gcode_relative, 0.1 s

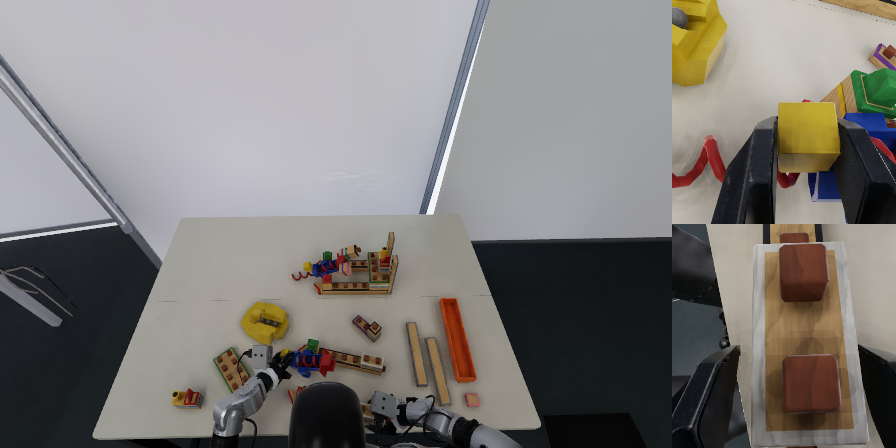R 145 -106 33, 18 72 -67, 97 -26 -1, 54. L 293 116 87, 78 -41 -48, -23 -89 39, 24. Camera -64 -9 1015, 67 -3 -74, -4 -100 0

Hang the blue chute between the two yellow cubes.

T1 G91 G1 X0.5 Y2.4 Z-2.9 A-0.1 B-0.2 C0.0 S54.2
T2 G91 G1 X0.0 Y0.0 Z0.0 A0.0 B0.0 C0.0 S8.8
